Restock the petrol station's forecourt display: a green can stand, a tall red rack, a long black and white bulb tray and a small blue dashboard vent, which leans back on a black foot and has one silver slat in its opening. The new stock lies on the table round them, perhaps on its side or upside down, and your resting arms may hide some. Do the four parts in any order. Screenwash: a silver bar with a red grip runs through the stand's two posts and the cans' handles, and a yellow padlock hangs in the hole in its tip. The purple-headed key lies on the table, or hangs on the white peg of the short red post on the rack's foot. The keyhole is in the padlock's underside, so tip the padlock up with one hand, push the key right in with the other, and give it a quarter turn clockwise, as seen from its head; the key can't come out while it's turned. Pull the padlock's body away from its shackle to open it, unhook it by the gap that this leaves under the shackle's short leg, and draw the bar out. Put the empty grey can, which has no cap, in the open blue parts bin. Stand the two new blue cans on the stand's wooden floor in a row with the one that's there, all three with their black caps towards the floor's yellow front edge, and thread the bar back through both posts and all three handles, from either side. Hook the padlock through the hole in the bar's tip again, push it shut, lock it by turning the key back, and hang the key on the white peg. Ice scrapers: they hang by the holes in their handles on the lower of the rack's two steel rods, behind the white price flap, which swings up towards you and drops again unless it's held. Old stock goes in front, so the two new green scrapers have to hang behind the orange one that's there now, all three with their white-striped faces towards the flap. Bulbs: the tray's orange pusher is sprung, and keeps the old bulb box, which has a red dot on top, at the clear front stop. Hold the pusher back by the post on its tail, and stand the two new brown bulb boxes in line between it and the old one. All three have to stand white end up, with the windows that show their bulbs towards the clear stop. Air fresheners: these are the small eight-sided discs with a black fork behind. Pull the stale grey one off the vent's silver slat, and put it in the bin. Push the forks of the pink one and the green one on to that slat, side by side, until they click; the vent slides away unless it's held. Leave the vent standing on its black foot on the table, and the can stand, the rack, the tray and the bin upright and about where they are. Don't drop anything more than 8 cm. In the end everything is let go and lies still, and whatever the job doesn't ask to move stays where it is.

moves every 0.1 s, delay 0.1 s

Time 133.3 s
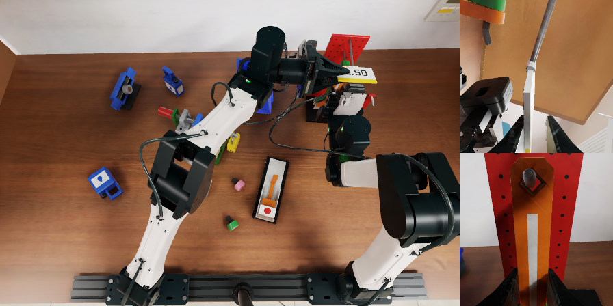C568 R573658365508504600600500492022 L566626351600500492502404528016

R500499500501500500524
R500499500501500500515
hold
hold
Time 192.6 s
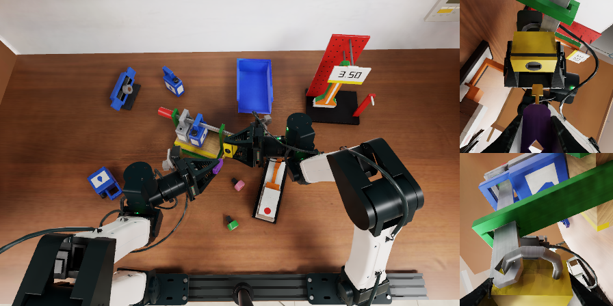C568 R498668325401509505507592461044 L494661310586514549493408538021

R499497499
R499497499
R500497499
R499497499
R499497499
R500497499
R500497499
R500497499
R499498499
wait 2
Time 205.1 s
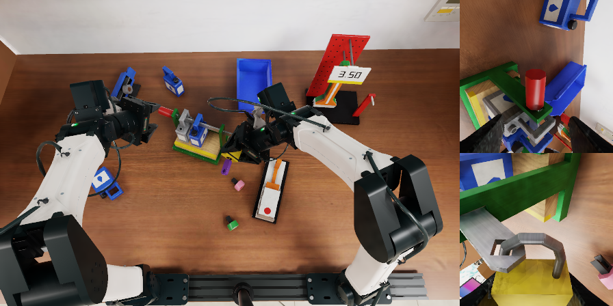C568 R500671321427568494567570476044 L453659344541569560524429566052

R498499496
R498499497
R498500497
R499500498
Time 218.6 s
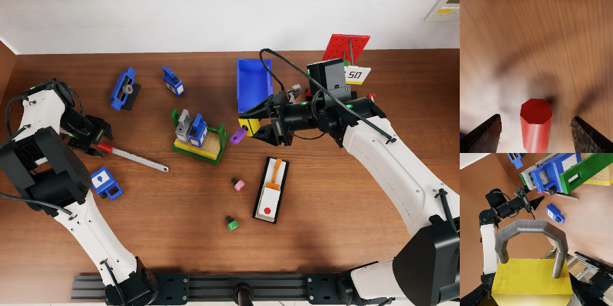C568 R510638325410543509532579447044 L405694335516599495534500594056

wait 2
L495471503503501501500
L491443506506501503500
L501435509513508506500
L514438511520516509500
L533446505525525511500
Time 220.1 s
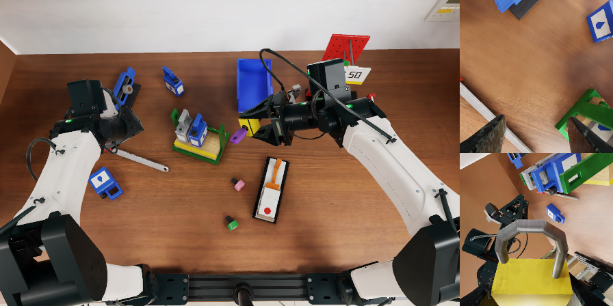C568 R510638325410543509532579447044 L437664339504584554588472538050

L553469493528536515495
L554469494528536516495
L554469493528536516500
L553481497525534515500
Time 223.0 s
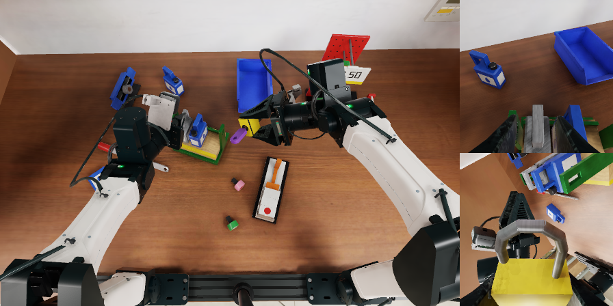C568 R510638325410543509532579447044 L469655344531547583593501464031

L503523511497499501500
L501521511497498500500
L500517507497498500500
L499512505498498501500
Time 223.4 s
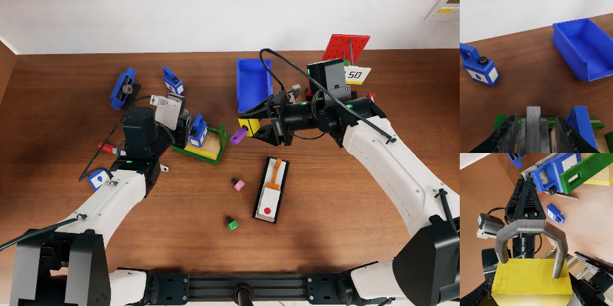C568 R510638325410543509532579447044 L471661346532548581593500463031

L499507504
L499508503498498501500
L498508502498498500500
L498508503498497500500
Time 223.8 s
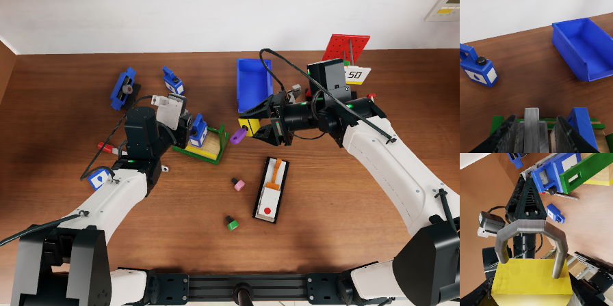C568 R510638325410543509532579447044 L471662347533548582593500463031

L498506502498498501500
L499504501
L499501501
hold
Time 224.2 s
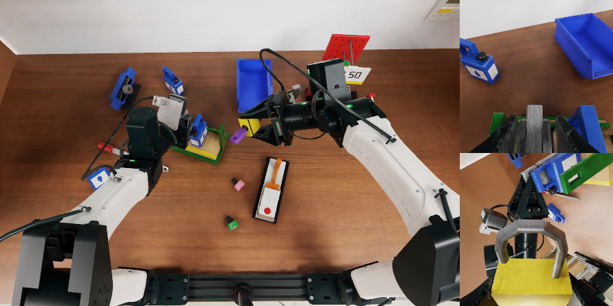C568 R510638325410543509532579447044 L470663347531549581593501464031

hold
hold
hold
L500498501
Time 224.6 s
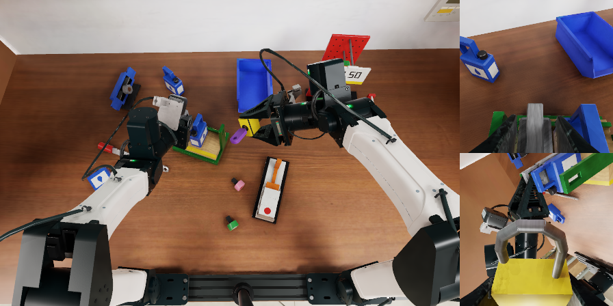C568 R510638325410543509532579447044 L470664347531550581594500465031

L500498501500500499469
L500497502501500499469
L500497502501500500490
L500497502501500500489
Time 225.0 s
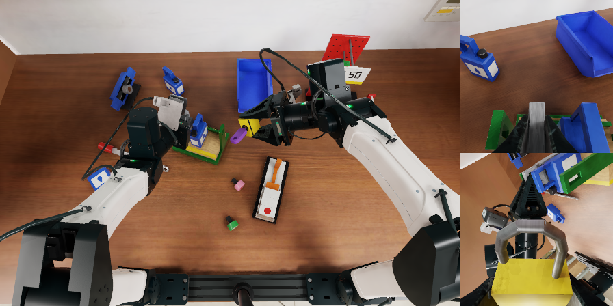C568 R510638325410543509532579447044 L470664347530550581594500465012

L500497502501500500489
L499475502503500500490
L498452501505500500490
L498432500506500499490
L498416500509500499490
L502414502509500499490
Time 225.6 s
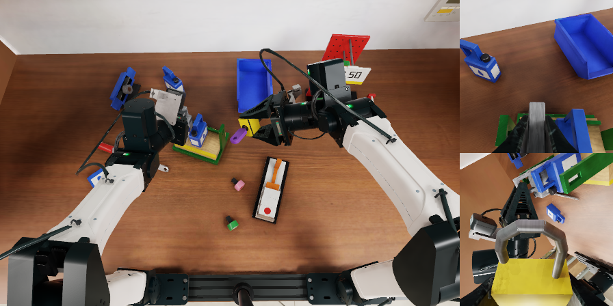C568 R510638325410543509532579447044 L470655346530553579594499465012

L504420502508501499490
L521446522505503499490
L537469540502505499490
L550492552500506499490
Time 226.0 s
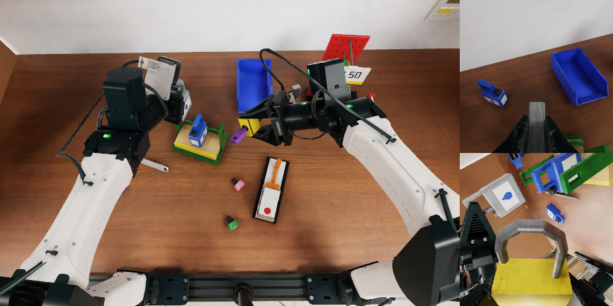C568 R510638325410543509532579447044 L474632351532548582593501463012

L551508553498505499490
L550509551500503499490
L551503551503503499490
L551508549504503499490
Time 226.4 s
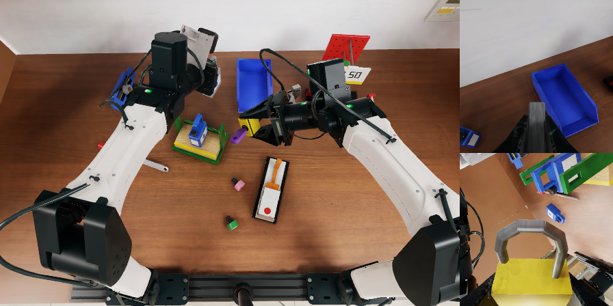C568 R510638325410543509532579447044 L493636369539550577589499455012

L552514547504503499490
L551524543503502499490
L551529541502502499490
L543533534
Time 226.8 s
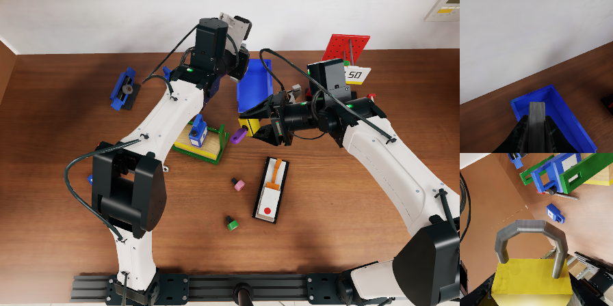C568 R510638325410543509532579447044 L511644385543548576587499451012

L536536529502501500490
L519543516500500500490
L506549505499499501490
L499544499
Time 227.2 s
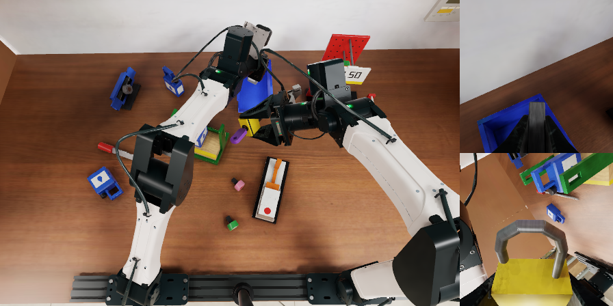C568 R510638325410543509532579447044 L523658393545548575586500449012

L496546497497499502490
L497540497497499502490
L497532498
L497521498
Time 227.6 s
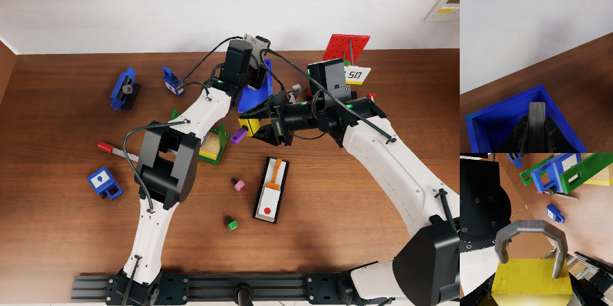C568 R510638325410543509532579447044 L523668394545548576586500449012

L497513498
L497511498
L497511497
L497511497
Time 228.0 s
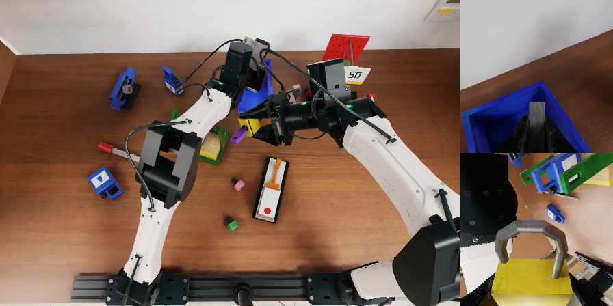C568 R510638325410543509532579447044 L523669394544548575586500449012

L498511497
L499507498
L499504499
L499503500
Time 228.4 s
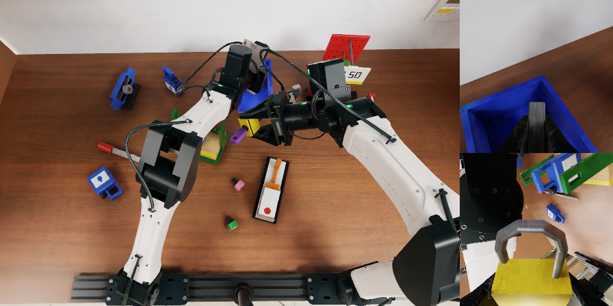C568 R510638325410543509532579447044 L523671394544549575586500450012

hold
hold
hold
hold
L500499500501500499537
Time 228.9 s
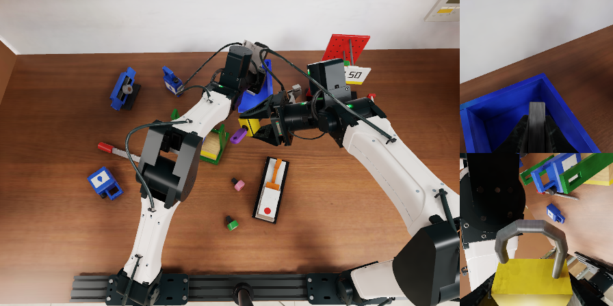C568 R510638325410543509532579447044 L522672393544550575587500450012

L501499500501500499537
L500501499500500500525
L500502498
L499502498
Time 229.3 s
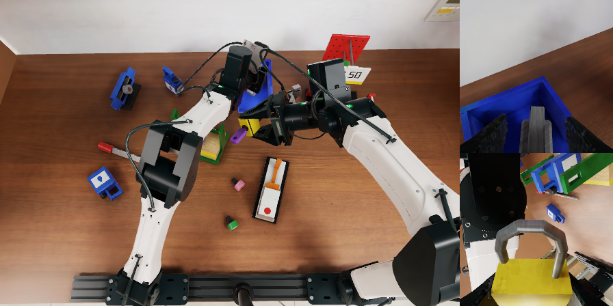C568 R510638325410543509532579447044 L523671394544548576587500450047

hold
hold
L494472492501500499500
L487446483503500499500
